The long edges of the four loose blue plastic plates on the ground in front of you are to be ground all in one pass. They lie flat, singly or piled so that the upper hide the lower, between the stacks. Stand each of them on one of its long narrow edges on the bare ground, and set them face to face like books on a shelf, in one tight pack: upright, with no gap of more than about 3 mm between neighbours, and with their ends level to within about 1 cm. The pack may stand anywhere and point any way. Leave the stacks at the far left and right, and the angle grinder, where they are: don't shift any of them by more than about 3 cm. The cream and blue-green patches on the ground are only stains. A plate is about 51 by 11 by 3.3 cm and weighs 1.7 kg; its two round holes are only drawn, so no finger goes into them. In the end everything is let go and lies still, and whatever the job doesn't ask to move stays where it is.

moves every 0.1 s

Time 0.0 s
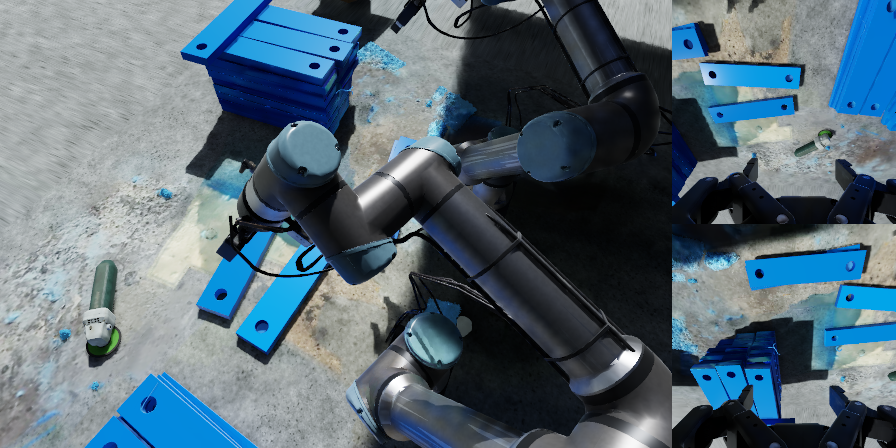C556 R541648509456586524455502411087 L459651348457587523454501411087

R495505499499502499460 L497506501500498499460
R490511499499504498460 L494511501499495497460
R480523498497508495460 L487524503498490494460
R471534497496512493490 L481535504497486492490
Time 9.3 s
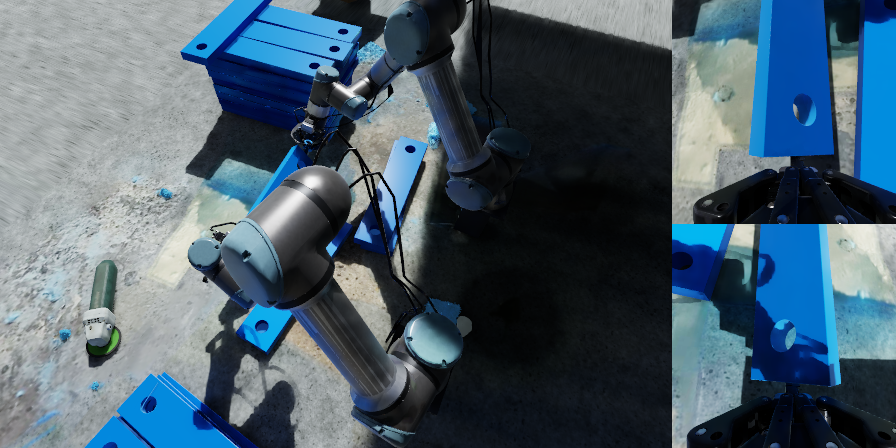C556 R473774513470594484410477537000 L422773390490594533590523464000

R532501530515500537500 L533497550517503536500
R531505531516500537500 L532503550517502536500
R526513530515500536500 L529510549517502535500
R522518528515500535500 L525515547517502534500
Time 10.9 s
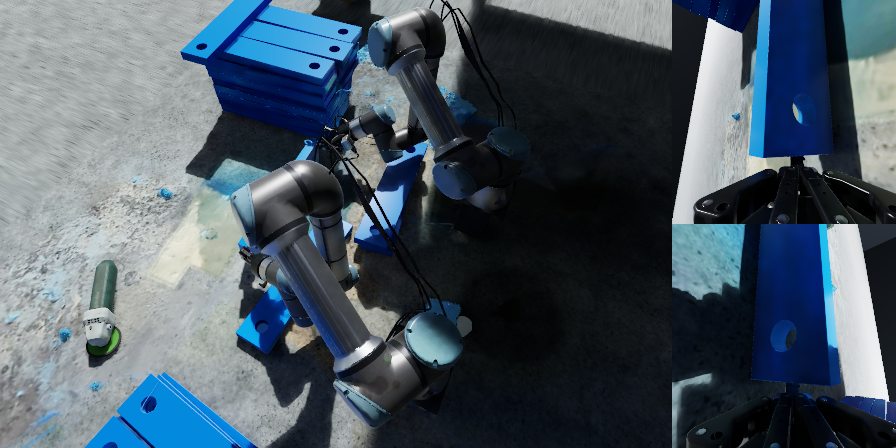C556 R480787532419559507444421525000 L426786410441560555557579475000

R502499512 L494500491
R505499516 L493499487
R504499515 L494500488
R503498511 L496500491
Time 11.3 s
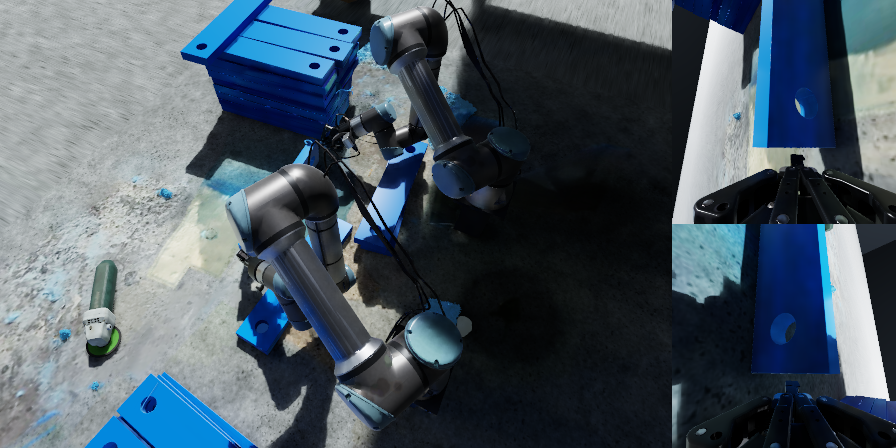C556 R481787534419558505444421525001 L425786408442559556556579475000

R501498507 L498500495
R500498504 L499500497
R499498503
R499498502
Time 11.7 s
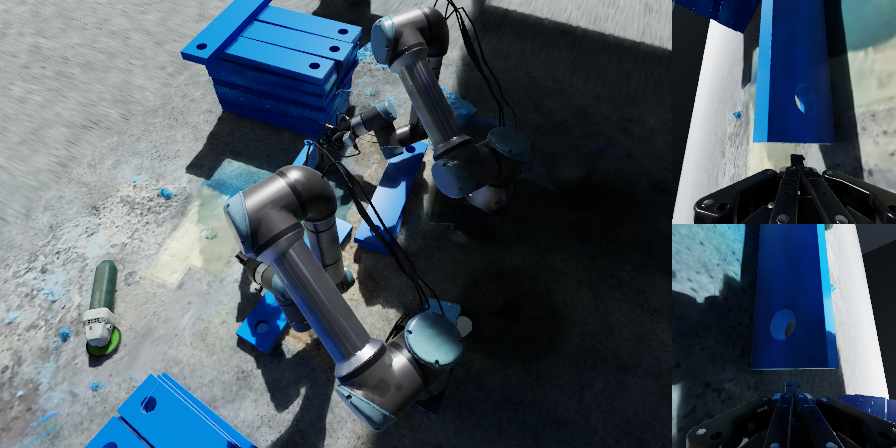C556 R481787536419558505444421525001 L425786407442559556556579475000

R499498502
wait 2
R501493498499499497500 L502493497499500497500
R502487496497499493500 L502487493498500494500
R506474488494499487500 L504473485495501486500
R509462481491498481500 L505461477493501480500
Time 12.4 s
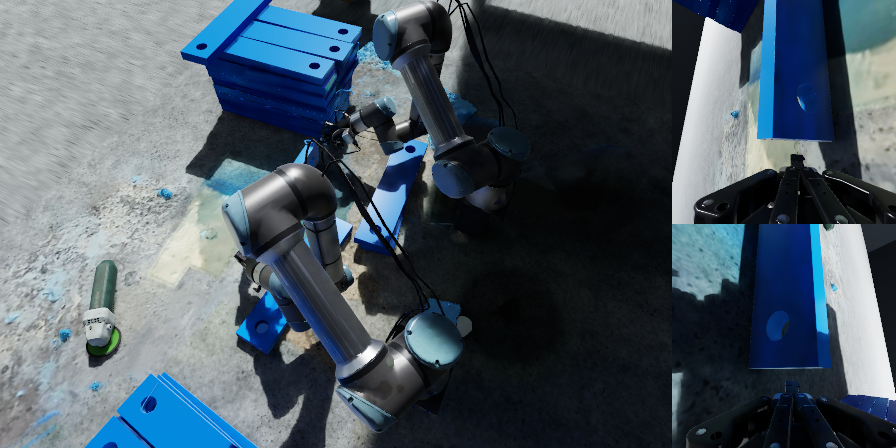C556 R482784535422563504440424527001 L425783406445563555560576473000

R516448466487498473500 L509446463490502471500
R523437454483499466500 L512434450488503464500
R529434438480500460500 L514430435487504458500
R535434425478500457500 L517428423486504454500
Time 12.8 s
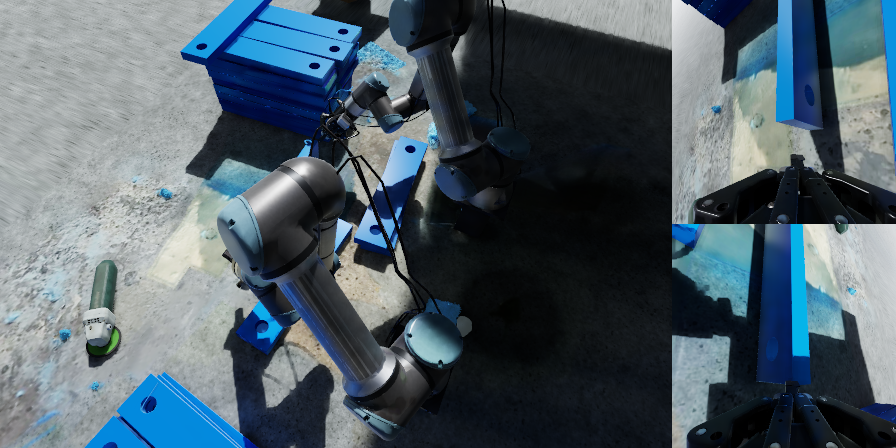C556 R486770526441580494423446535001 L427770396465580549576554465000

R537448413476502455500 L517441413485505452500
R538460405475502454500 L516451405483505449500
R537481400474503453500 L515470399481506446500
R536498398474504453500 L514487394479506443500
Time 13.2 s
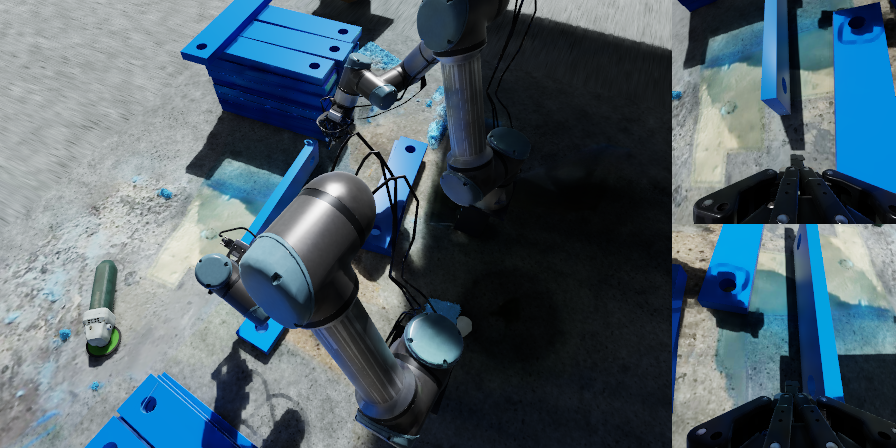C556 R494761505474593476411486544001 L429762379495592539588523458000

R534519398473505454500 L515508392478506441500
R532534399473505454500 L516526391476506439500
R528549405472505455500 L517544396475505439500
R525560410472505456500 L518558402475504439500
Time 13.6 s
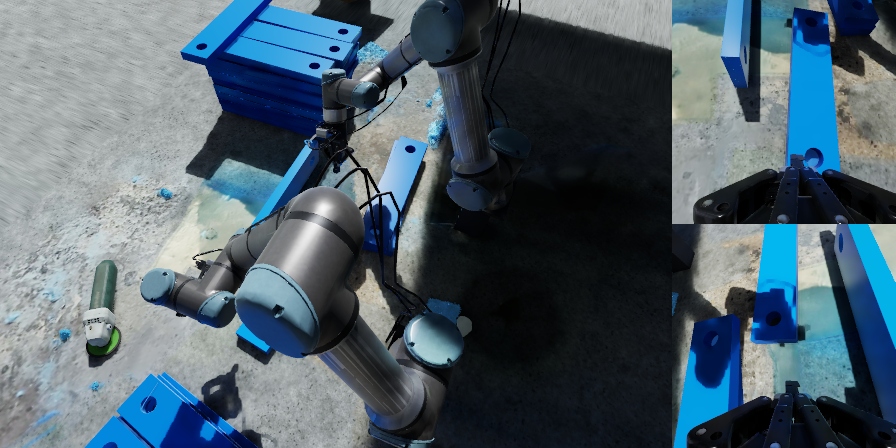C556 R502768481507589455416530545001 L431767358534591523587480454000

R520562423474505461500 L517564417476503445500
R515562435477504465500 L515564433479501452500
R510553451481503472500 L511554453483500464500
R506545463485502478500 L507545468487500474500
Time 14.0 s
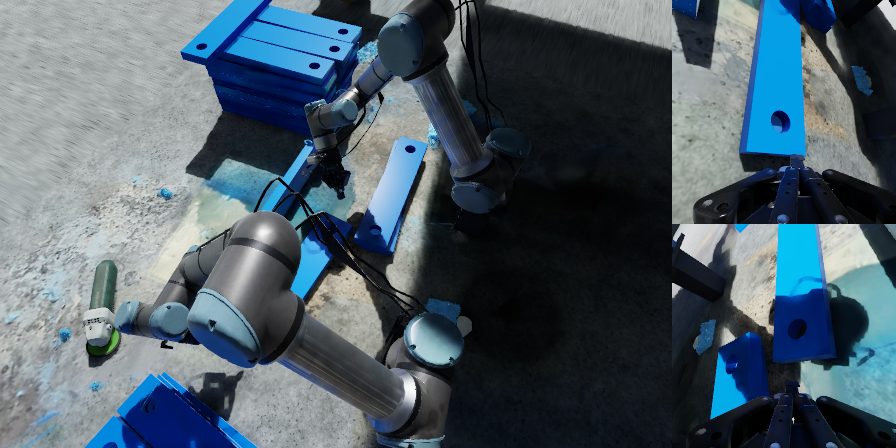C556 R506782465530573438431561539001 L435782341568573507569439461000

R504531476490502485500 L504531480491500483500
R502520485494501491500 L502519489494500490500
R501511492496501495500 L501510494497500495500
R501506495 L500505497
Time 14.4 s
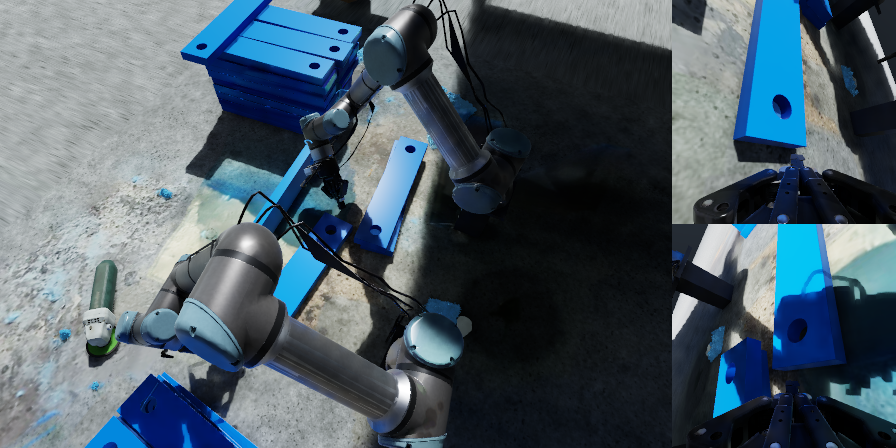C556 R506788461535565433438570536001 L436788337576565503562430464000

R500503497 L499502499
R500502498
hold
hold
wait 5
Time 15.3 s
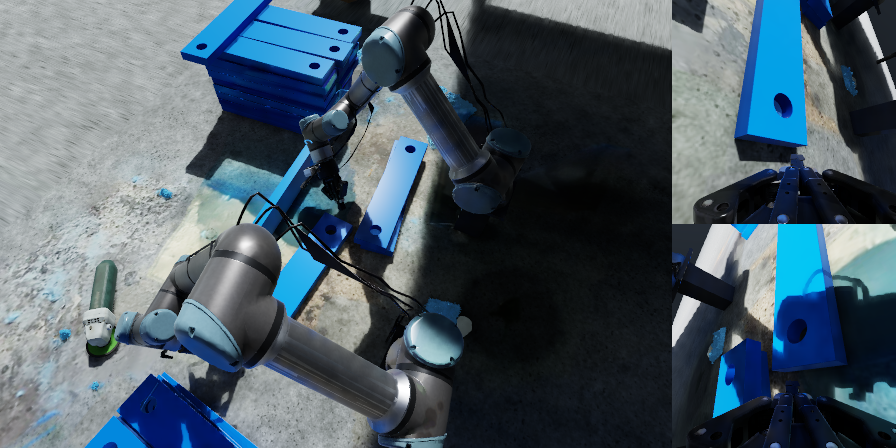C556 R506788460536564432439571535001 L436788337576565503561429465000

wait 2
R500507498 L500508502
R499514496 L499515504
R498521494 L500522505
R497525493 L500527507
R496524493 L502525508
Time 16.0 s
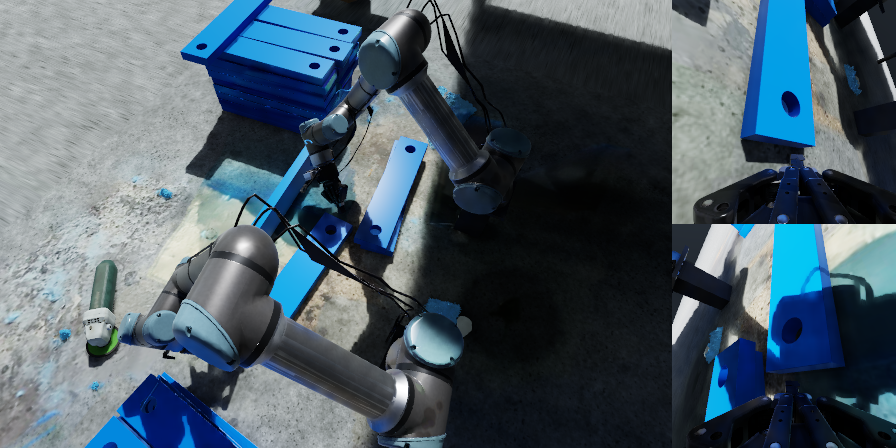C556 R506793459536564432439571535001 L436793338576564503561429465000

R495522492 L503523509
R495515492 L504516509
R495510492 L504510509
R495505493 L504505508
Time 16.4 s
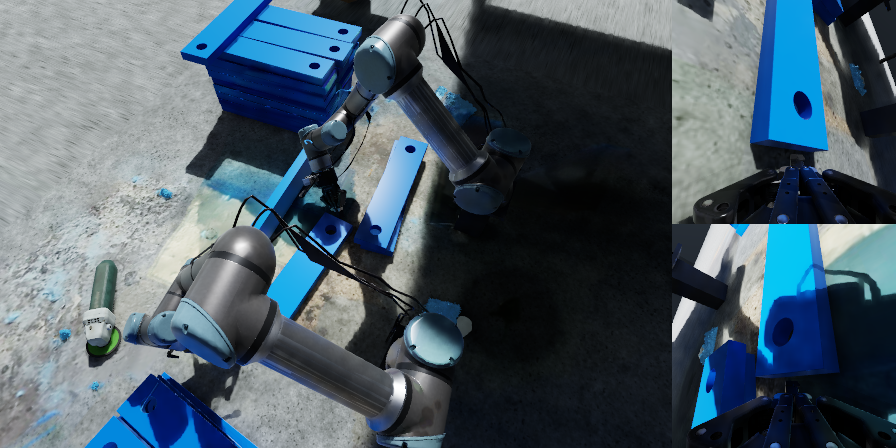C556 R505797457536564432439571535001 L436797340576565503561429465000

R496502494 L505502507
R496500495 L505500506
R497499495 L504499506
R497498496 L503498505
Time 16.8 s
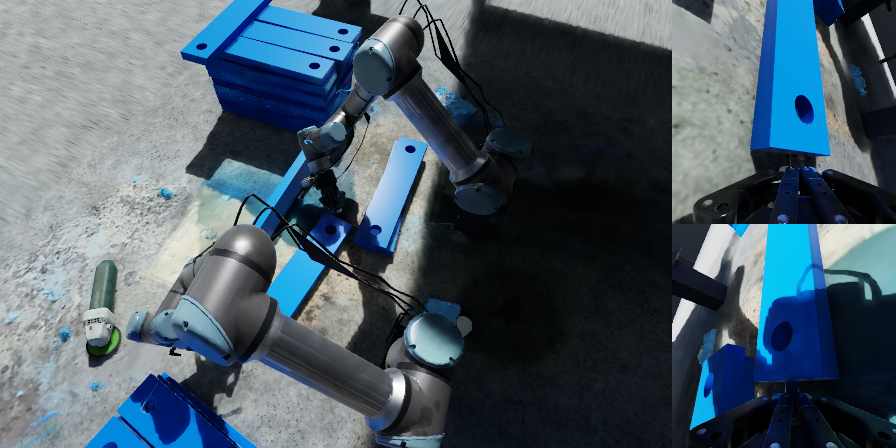C556 R504797456536564432439571535001 L437798341576564503561429465000

R497497496 L503496505
R497495497 L502495505
R497494496 L502494505
R497492496 L502492505
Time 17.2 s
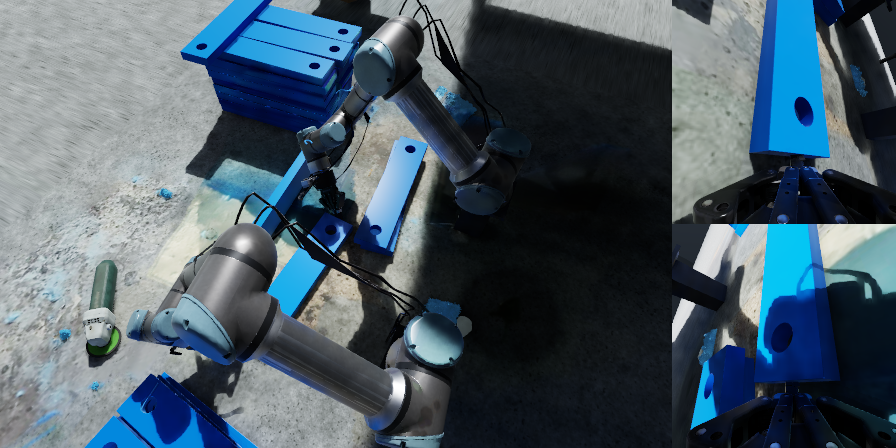C556 R504797455536564432439571535000 L437797342576565503561429465000

R497490496 L502490506
R497488496 L502488505
R498487496 L502487505
R498489496 L502489505
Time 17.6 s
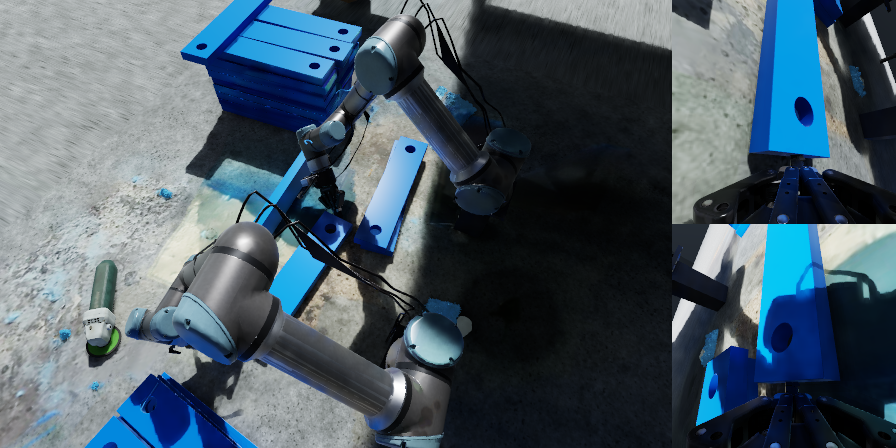C556 R504795455536564433439571535000 L437795342576565503562429465000

R498491496 L502491505
R498494496 L503494505
R497495496 L503496505
R497496496 L503497505
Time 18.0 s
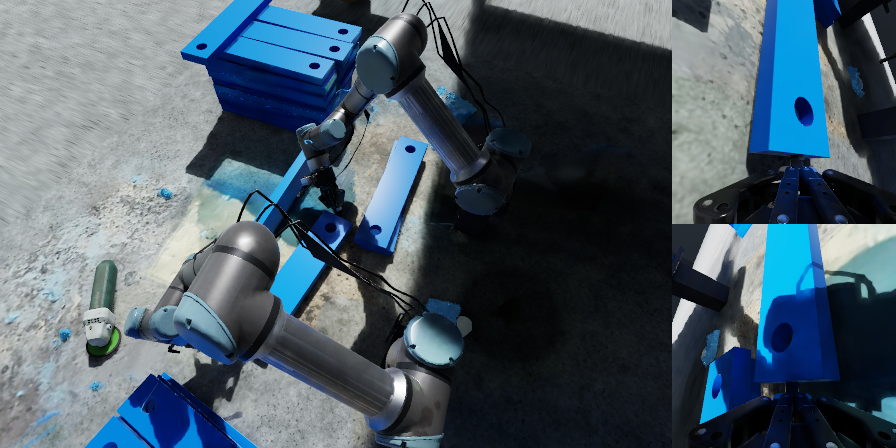C556 R504793455536564433439571535000 L437794342576565503561429465000

R497497496 L503497505
R497497496 L502497505
R497497496 L502497505
R497497496 L502497505
R497497496 L502497505
R497497496 L502498505
R497498496 L502498505
R497498496 L502498505
R497498496 L502498505
R497495500 L502495509
R497493504 L502492513
R497489512501501502500 L503489521501500501500
R497486520502501504500 L504485529502500503500
R498484531505500509500 L506483539505500507500
R499483538507500513500 L508482545508499512500
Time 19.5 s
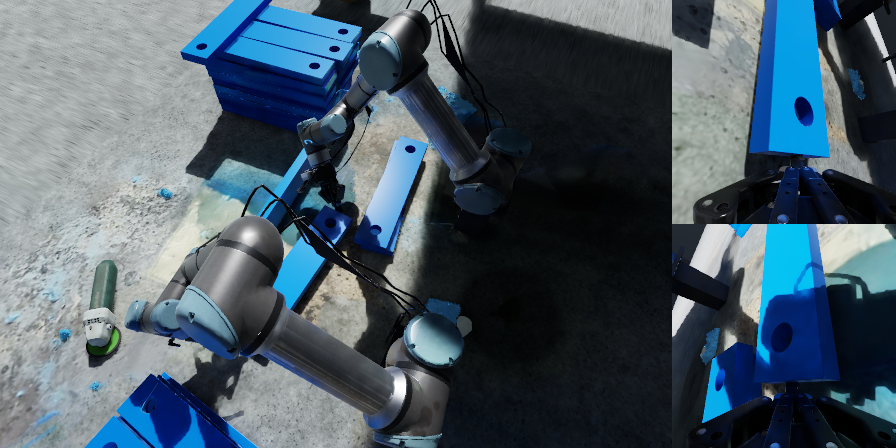C556 R504791460535567434437569536000 L437791346574567503563431464000

R499483545511499520500 L510481551513498518500
R499483550514498525500 L512481556516498524500
R498484553516498529500 L514481558518497528500
R497485554518497532500 L515481558520497531500
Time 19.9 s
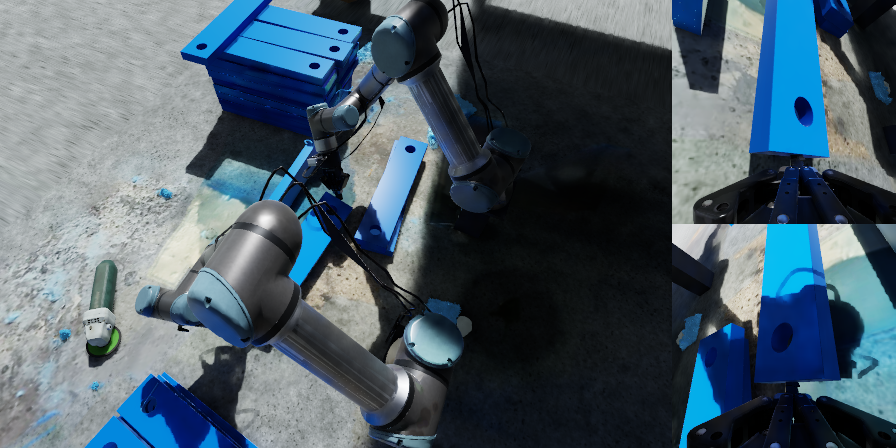C556 R504788472522579442425551542000 L439788357561579512575448459000

R496486555518497533500 L516482559520497532500
R496487556519496534500 L516482560521497533500
R495489557519496535500 L516483560521496533500
R494489557518496535500 L516483560521496534500
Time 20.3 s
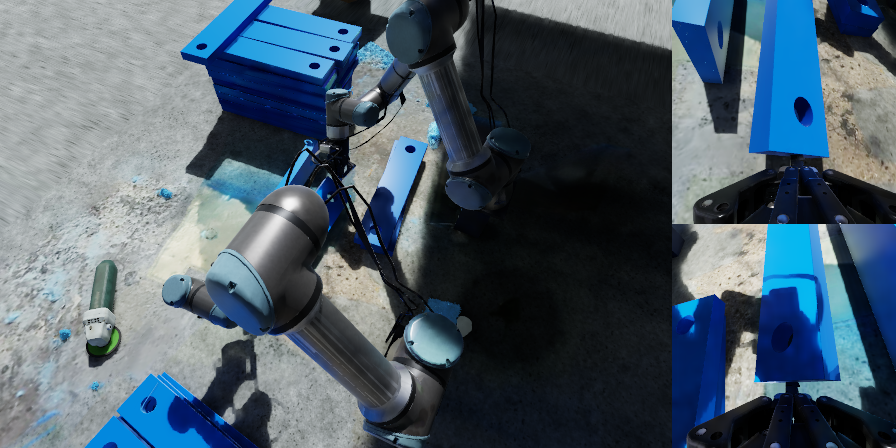C556 R503785486500590456413522545000 L441785369536589526587478455000

R493490557518496535500 L515484560520496534500
R492491556517496536500 L514484560520496534500
R490492555517496536500 L512485560520497535500
R489493555517496536500 L511487561520497535500
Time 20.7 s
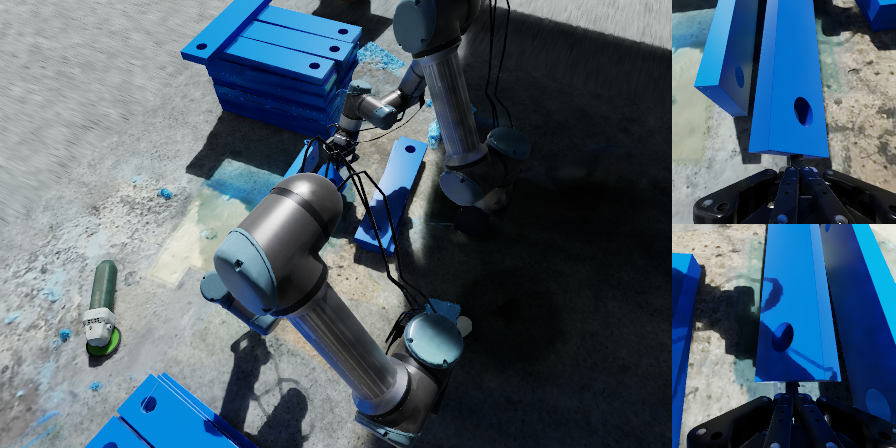C556 R501784500474591469410489543000 L443783382508591540590511457000

R488496555517496536500 L509490561519497535500
R486497553516496536500 L507492561519497535500
R483499549516496535500 L502495558518498535500
R481501547515497535500 L498497557517498534500
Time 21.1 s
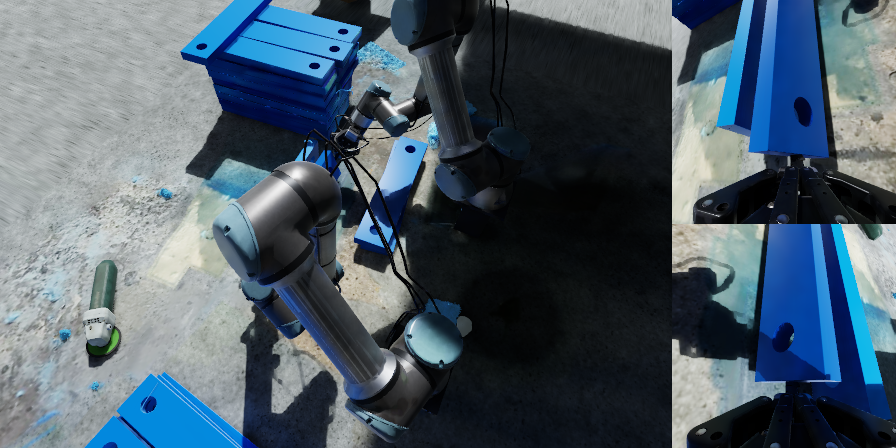C556 R497783514448583480417457537000 L443782394481583552583542463000

R478503540513497532500 L493500551515499531500
R477505532511498529500 L489502545514500528500
R478505522509498523500 L488503537511500523500
R480504516507499519500 L488503531509501518500
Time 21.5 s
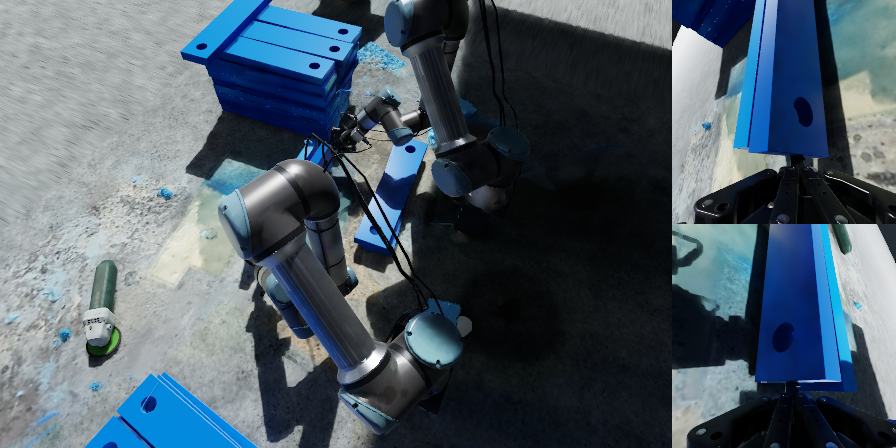C556 R492785524430570488430435530000 L439783403462571559571564470000

R483504509504499513500 L491503525506501512500
R485504504502499508500 L493503520505502508500
R488504500500499505500 L495502516503502504500
R490504498 L497501514502502502500
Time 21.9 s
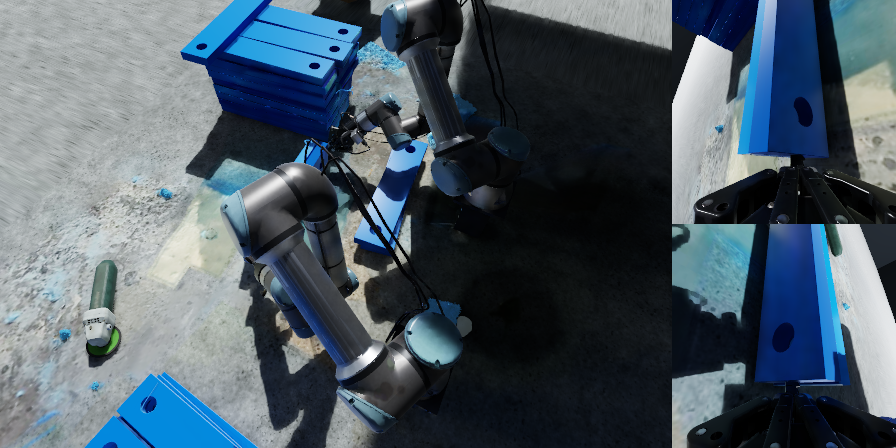C556 R489786527425565490435429528000 L436785406456566562566570472000

R491503497 L498500513
R492502497 L498500511
R493501496 L499500510
R493501496 L499499509
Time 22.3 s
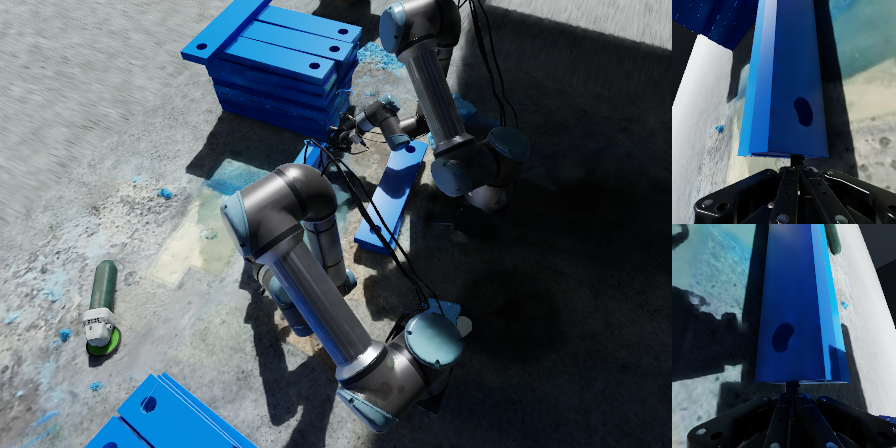C556 R488787528424564490436429528000 L435786407456565562565570472000

R494501495 L499499508
R494500496 L499499507
R497500502 L498500501
R500500500500500500500 L500500500500500500500
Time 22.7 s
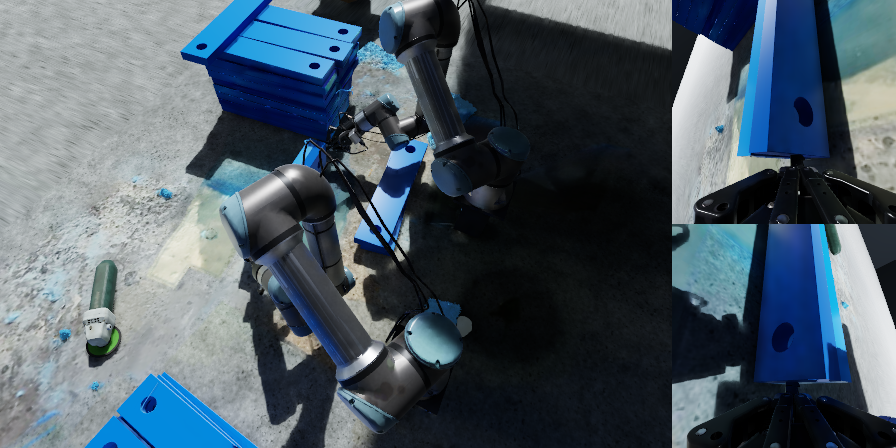C556 R487787529424564490436429528000 L434786408456565562565570472000

L500500500
R498499495 L502498504
R498499495 L502498505
R499500495 L502498505
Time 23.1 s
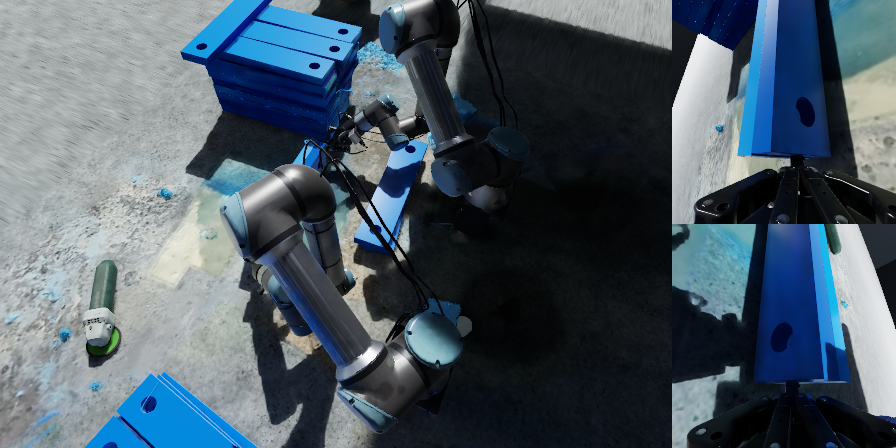C556 R487787529424564490436429528000 L434786408456565561565570472000

R499500495 L502498504
R499500495 L503498504
R499500495 L503498504
R499500495 L503498504
R501500500 L501498500
R503500504 L498498495501502500500
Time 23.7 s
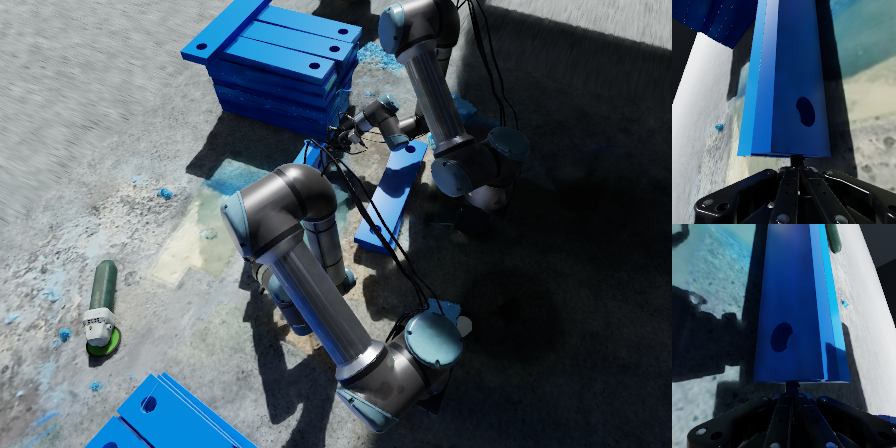C556 R487787529424565491436429528000 L434786408456566561565570472000

R504500508 L497498492502502500500
R506500511 L495498489502503501500
R505499511 L495499490
R503498509 L497499493
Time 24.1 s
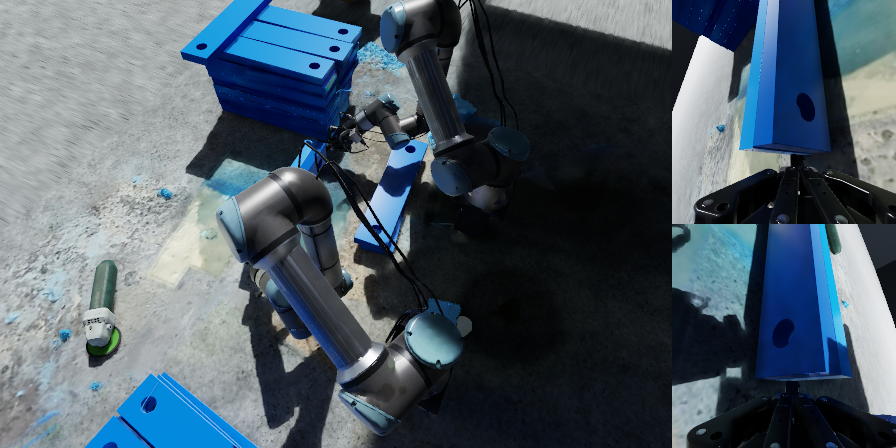C556 R488787530424564489436429528001 L433786406457564563565571472000

R502498506 L499499496
R501498504 L499499498
R501498503
R500498502
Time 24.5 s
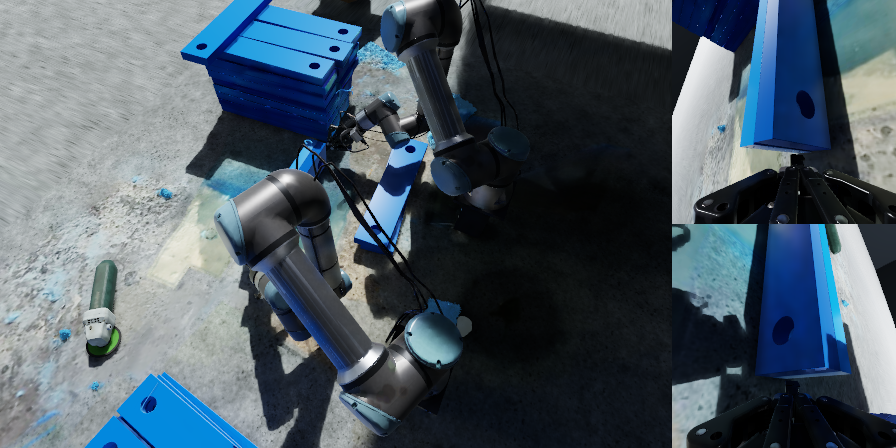C556 R488787531424564489436429528001 L433786405457564563564571472000

R500498502
R500498502
R500499502
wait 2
R507497503498500497500 L507498500499500497500
R514495505497499494500 L512497500497499494500
R530491508494499488500 L527494499494499487500
R543488509491499482500 L539491499492499482500
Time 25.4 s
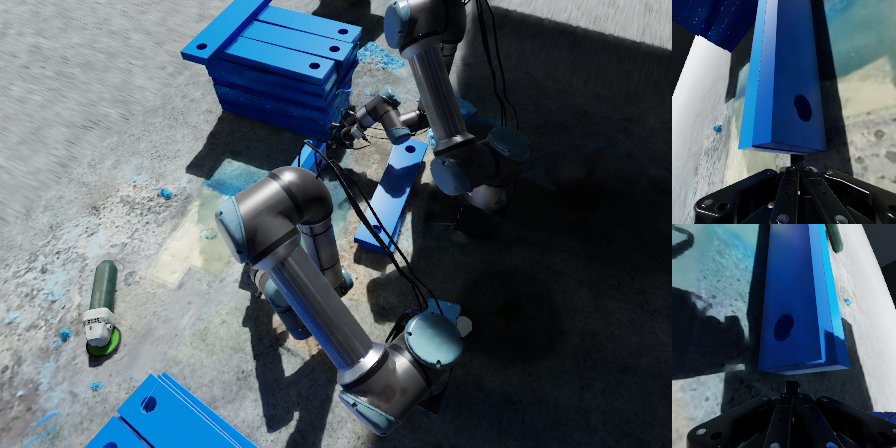C556 R491786532427568488432433529001 L435785405460567562567568470000

R561484512488499475500 L556488499488499474500
R576481514485498469500 L571486499486499468500
R588479517483498463500 L583484500483498463500
R596477519481497459500 L592484501481498459500
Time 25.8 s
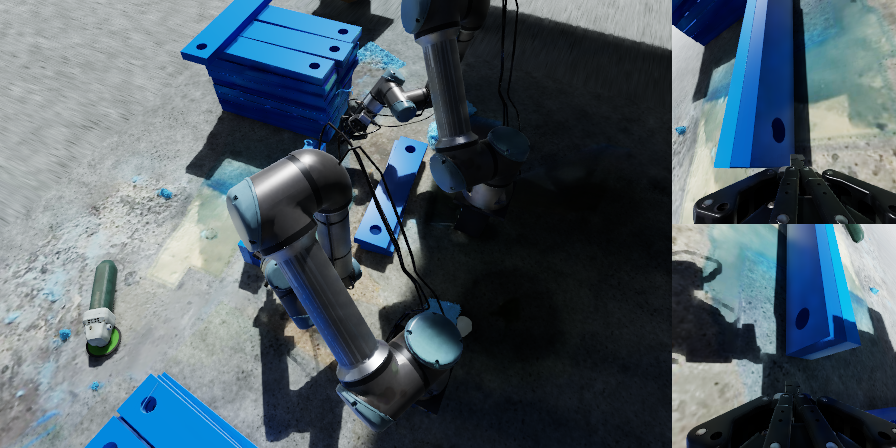C556 R507783536446581479418454535001 L450782406478581554582546465000

R599478521481497457500 L598484503480498457500
R600479522481497456500 L601484506480498456500
R599482521481498455500 L603485509480498455500
R598485521481498455500 L604486512480498454500
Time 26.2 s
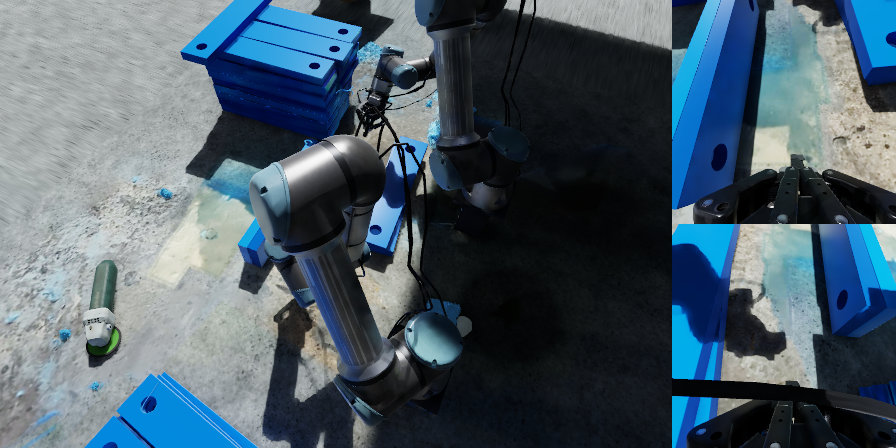C556 R531779542478591464408493538001 L474779407509591540592507462000

R597488520482498454500 L604488516481497454500
R597491520482498454500 L604490518481497454500
R595496517482498455500 L602494520481498455500
R593499515482498456500 L600497521482498456500
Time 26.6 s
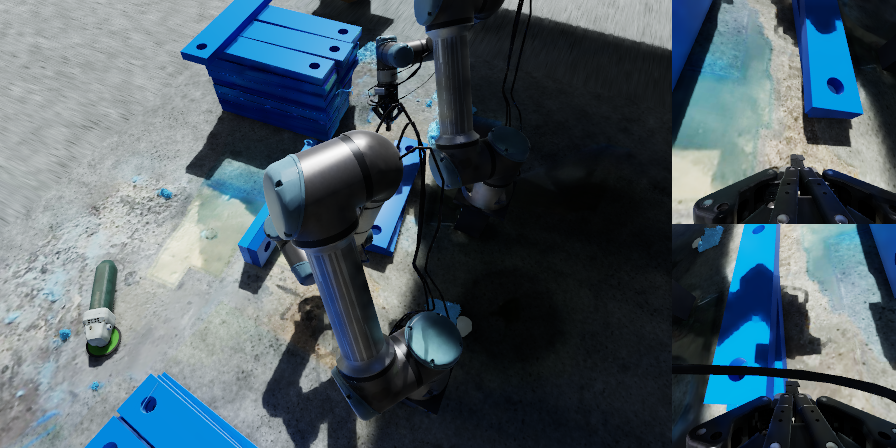C556 R554777547513586450412533534001 L499777412543586526588467465000

R584503512484499460500 L591502519483499460500
R576507510486499464500 L582506517485499464500
R561509507489500471500 L566508514488500471500
R549510505491500477500 L553509511491500477500
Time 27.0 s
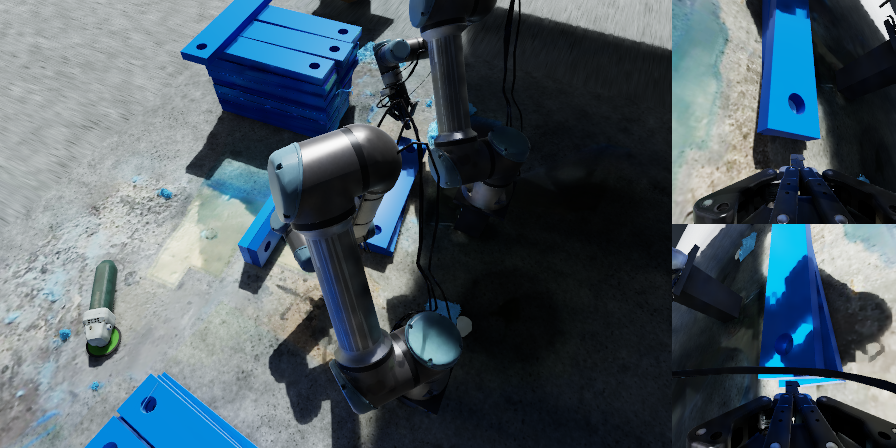C556 R571778549536573442425560529001 L517778416566573518574440471000

R533508503494500484500 L535507508494500485500
R520506501496500490500 L522505505496500491500
R511503501498500494500 L512503503498500495500
R506502500499500497500 L506502501
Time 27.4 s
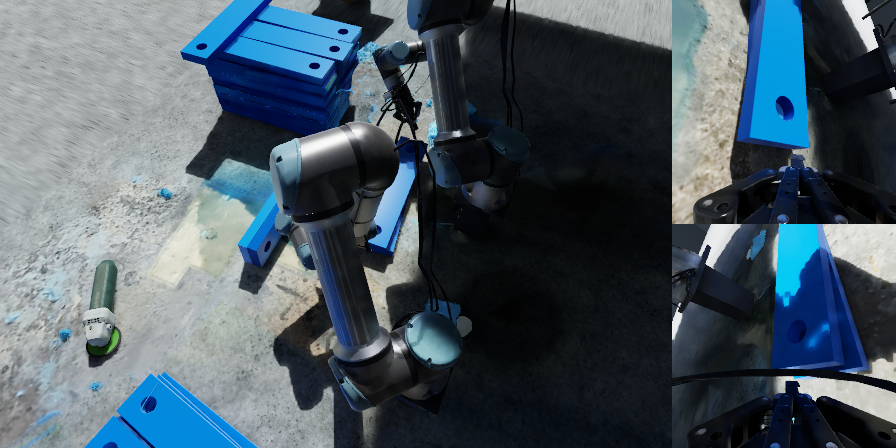C556 R578779550545565438433570525001 L525780418575565514566430474000

R503501500 L503501500
hold
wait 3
R500508497 L500508500
R500516494500501500500 L499515501
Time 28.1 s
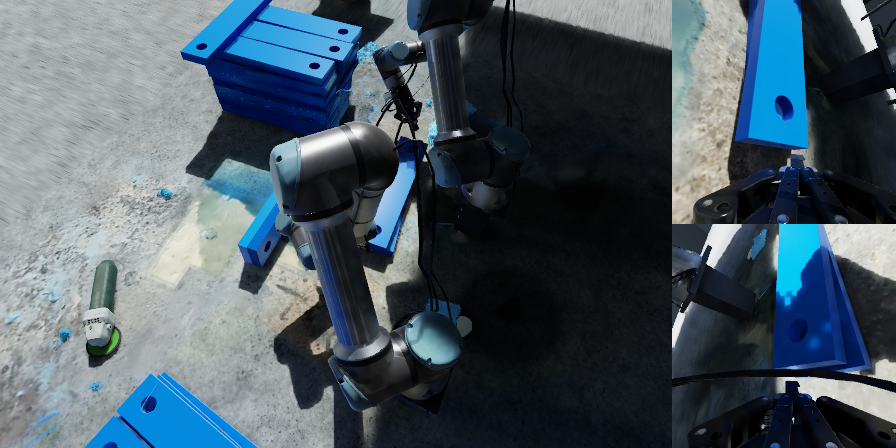C556 R579780550545564438434571525001 L526780418575564514566429474000

R499522492 L499522502500501500500
R499527490 L500526504
R498525489 L501525505
R497523489500501500500 L502523507
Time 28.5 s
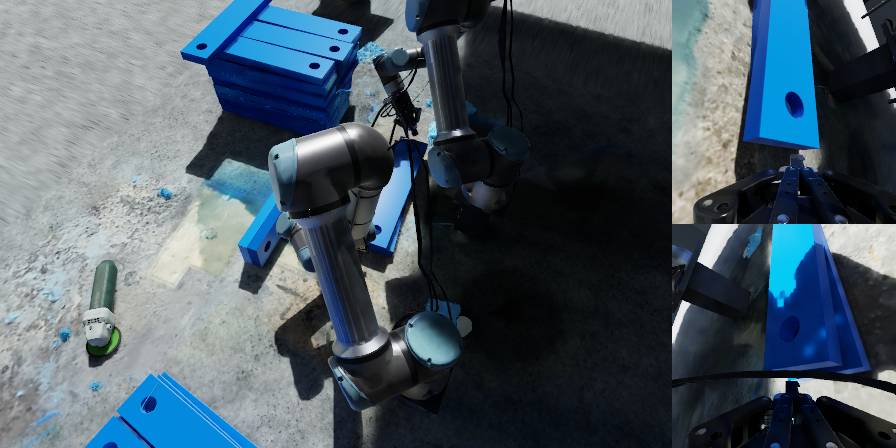C556 R579786548545564438434571526001 L526786418575564513565429474000

R497516489 L503516508
R496511489 L503510508
R496506490 L503505508
R496502491 L503502507
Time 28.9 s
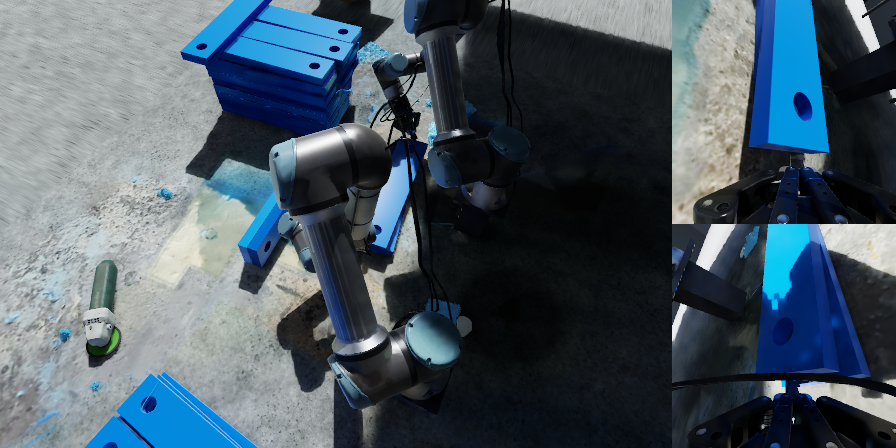C556 R578789546544564438435571526001 L527789420575564513565429473000

R497500492 L502499506
R497499492 L502498506
R497498493 L501496506
R497497493 L500495507
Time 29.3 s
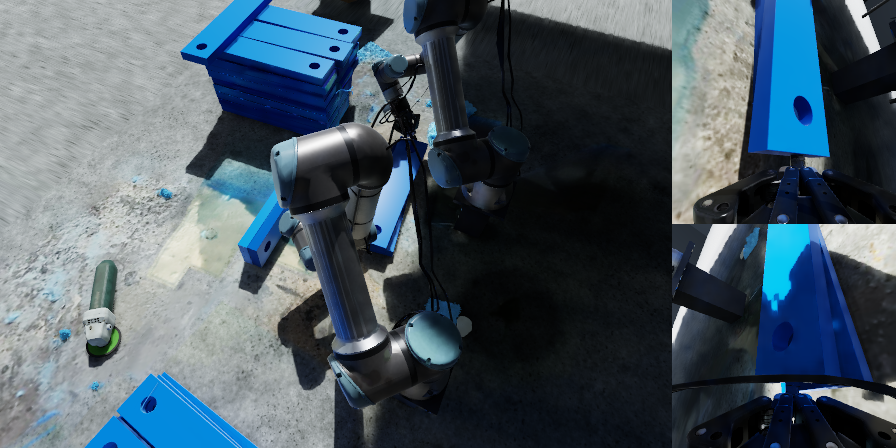C556 R578789544545564437435571526001 L527789421575564513565429473000

R497496494 L500493507
R497495494 L500491507
R497493494 L500489508
R497491493 L500487508
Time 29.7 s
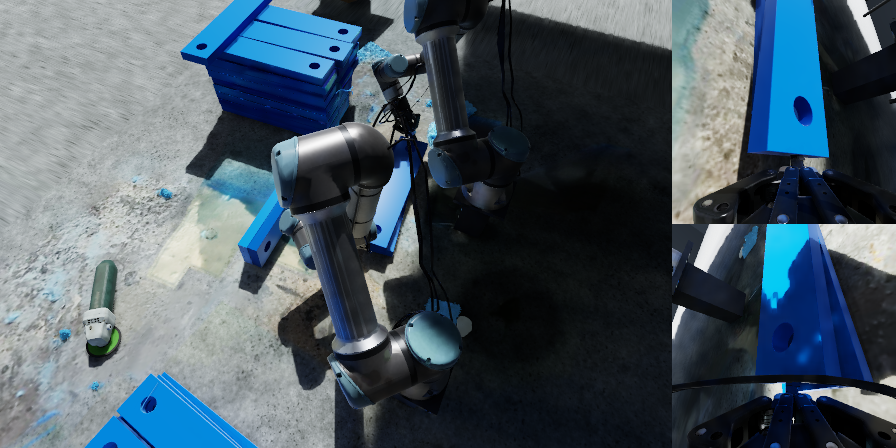C556 R578788544545565438435571527000 L527788421575565512565429474000

R497490493 L500485508
R497488493 L500484507
R497490492 L500486507
R497492492 L500489506
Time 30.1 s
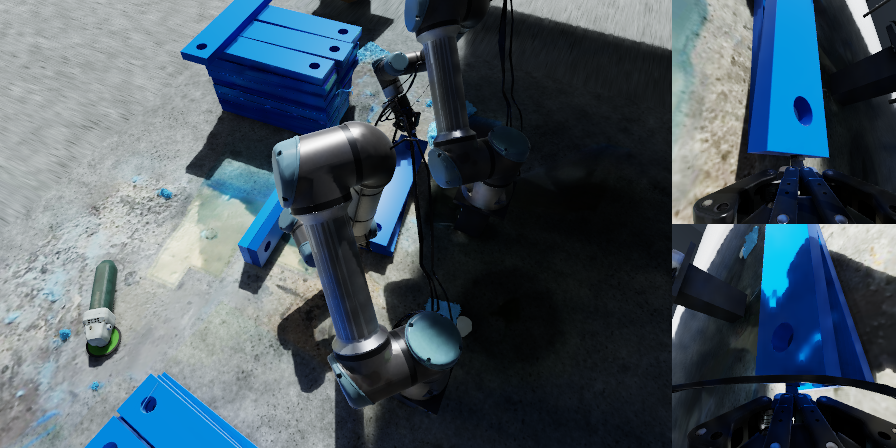C556 R578786544545565439435571527000 L527786422575565512565429475000

R497495492 L500492506
R497496492 L500494507
R497497493 L501495507
R497498493 L501495507
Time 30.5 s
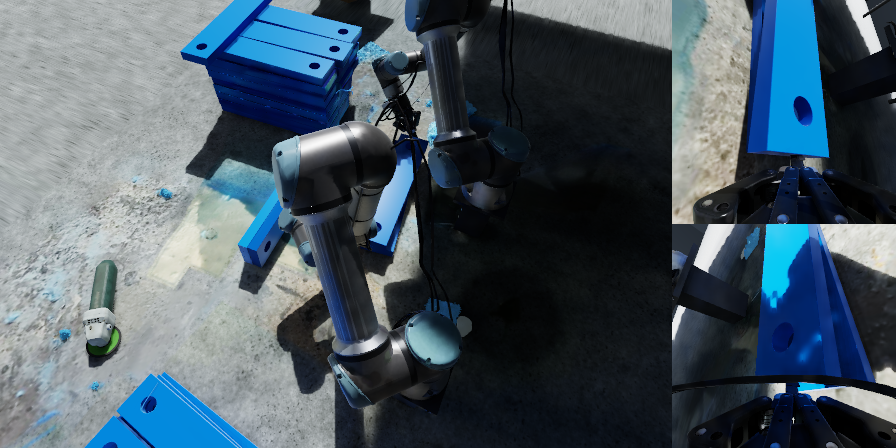C556 R578785544545565438435571527000 L527785422575565512565429474000

R497498493 L501495507
R497499493 L500495507
R497499492 L500495507
R497499492 L500495507
R497499492 L500496507
R497499492 L500496507
R497499492 L500496507
R494495492 L497492506
R490491491 L494488505
R483485488 L486483502
R475480486 L479478500
R465477482 L469476496
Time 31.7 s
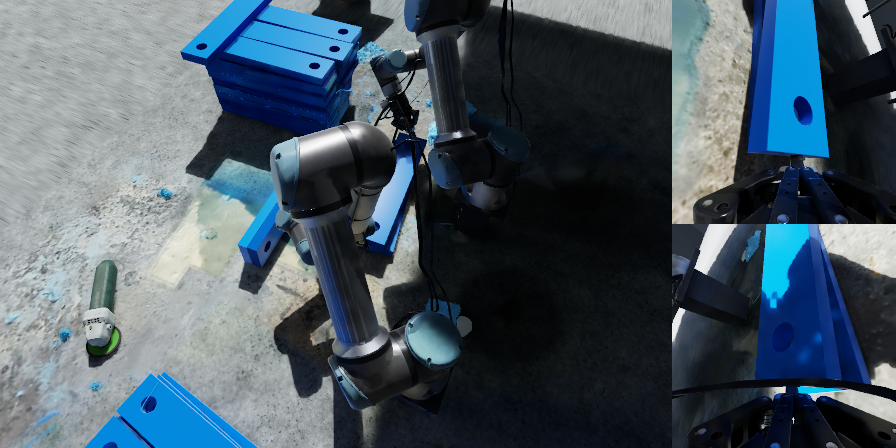C556 R575783543545565438435571527000 L525782421575565512565429475000

R457476478 L460474492
R450478474500501503500 L452476488502501503500
R445481471501501506500 L447479486503501506500
R442485470504501513500 L443483485506501512500
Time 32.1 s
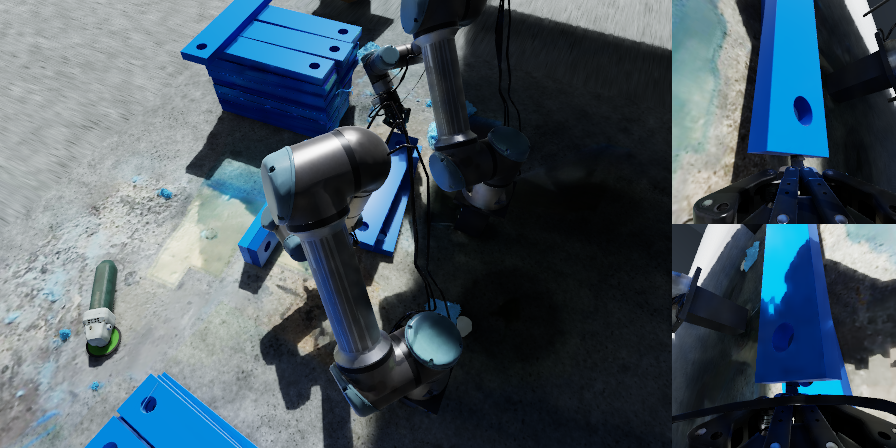C556 R566779540544566439434570527000 L516778418575565512566429474000

R440488469506501519500 L441486484509501518500
R439492469510501526500 L439489484512500526500
R438494469512500531500 L438491484515500531500
R438497469514500535500 L438494485516500535500
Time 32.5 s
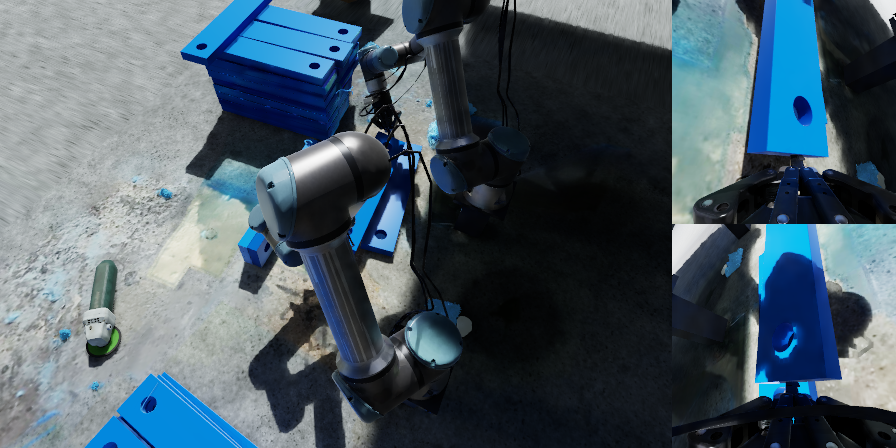C556 R553776535532576443424556532000 L502776413563576516576443469000

R438498469515500537500 L438495485517500537500
R438500470516500539500 L438496486518501539500
R438501471516500540500 L438497486518501539500
R438502471516500540500 L438499487519501540500
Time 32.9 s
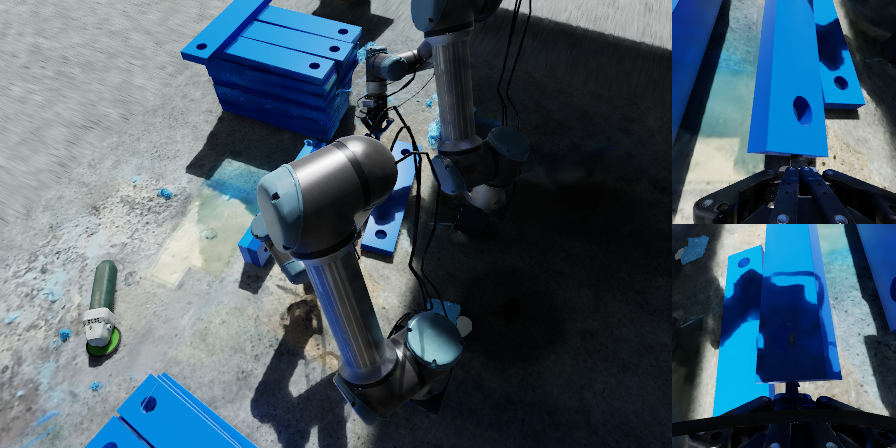C556 R537777530503590456410522539000 L485777408534590528590477463000

R438503472516500540500 L438500487519501540500
R438504473516499540500 L439502488519501540500
R438505473516499540500 L440504488518501539500
R438506475516499540500 L440506490518501539500
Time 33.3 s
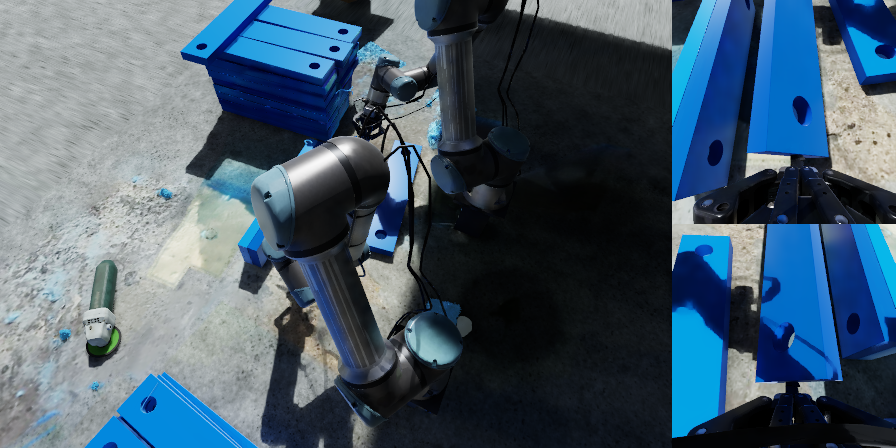C556 R523779526473591469409486539000 L470778404504591541591513461000

R438508476516499540500 L441507491518501539500
R440510479516499539500 L443509494518501539500
R442511482515499538500 L445511497518501538500
R447512486514499534500 L450512501516501534500
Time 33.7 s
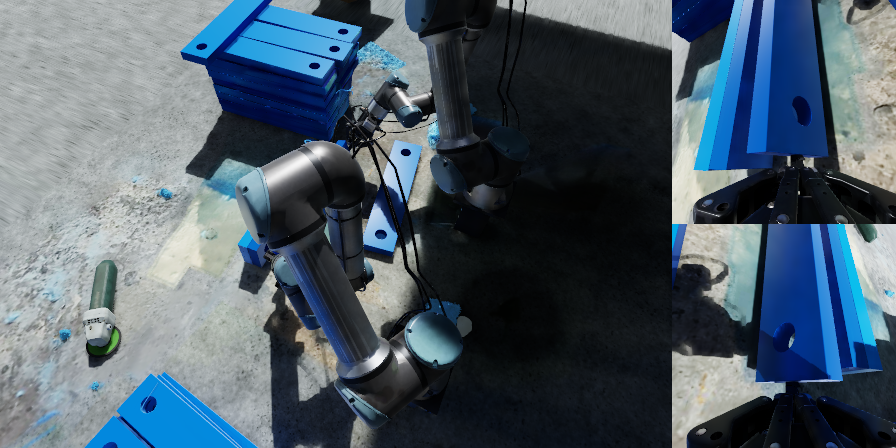C556 R509782523445581481419453535000 L456782402477582553581546465000

R452512490512499531500 L455512505515501531500
R461511493509499525500 L464509509512501525500
R468509496507499520500 L472507511510501520500
R475508497504499514500 L480505511507502513500
